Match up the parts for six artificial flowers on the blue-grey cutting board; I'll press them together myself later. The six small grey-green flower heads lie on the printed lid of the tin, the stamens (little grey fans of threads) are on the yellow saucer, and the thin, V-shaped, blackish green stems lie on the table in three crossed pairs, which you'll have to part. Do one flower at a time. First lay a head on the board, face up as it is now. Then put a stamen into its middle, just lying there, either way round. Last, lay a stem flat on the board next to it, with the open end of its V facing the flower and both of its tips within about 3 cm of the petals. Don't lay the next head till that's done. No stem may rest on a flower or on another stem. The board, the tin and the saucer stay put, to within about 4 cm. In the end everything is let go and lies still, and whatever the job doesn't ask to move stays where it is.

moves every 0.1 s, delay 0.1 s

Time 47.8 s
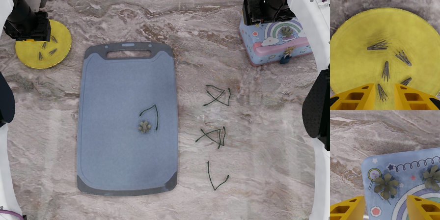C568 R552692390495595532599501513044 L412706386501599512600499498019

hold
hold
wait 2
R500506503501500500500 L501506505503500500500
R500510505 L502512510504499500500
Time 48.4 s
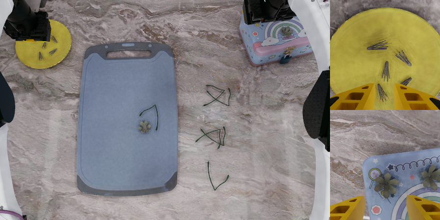C568 R552691390495594532599501514044 L412706386501599512600499498019

R500515507502500500500 L503519507503499500500
R500521507502501500500 L502519507503499500500
R501525505 L501521503501498500500
R500522504 L501517503500498500500
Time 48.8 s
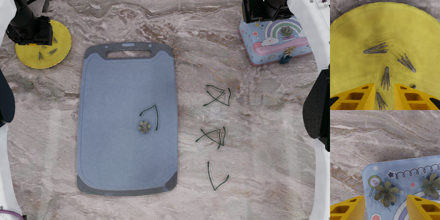C568 R552693392495593535599501513044 L412711386501599512600499498019

R500516504 L501512504
R500515502 L502510504
R501517499 L502511503
R501517498 L502511502
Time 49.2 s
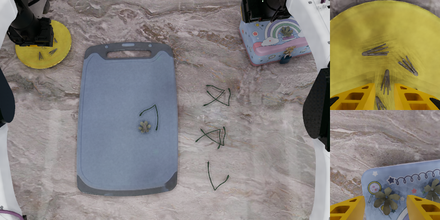C568 R552693394494592538599501513044 L412712386501599512600499498019

R501517498497500499495 L502511502
R501518497497500499495 L502511502
R501517497497500499492 L502510501499499499495
R501514497497500499492 L501508500499499499495
